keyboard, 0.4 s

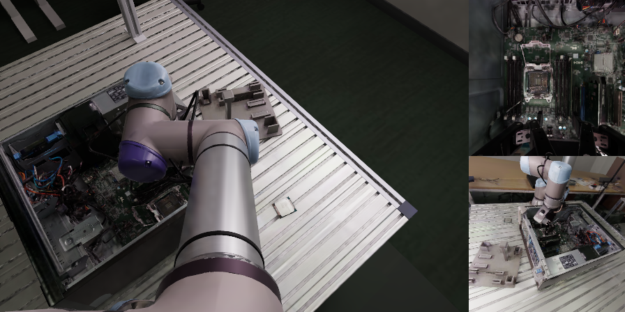R -145 720 379, 0 100 0, -61 0 79, 49. Camera 824, 1 87 49, 100 -1 0

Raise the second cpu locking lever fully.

> f18 x49
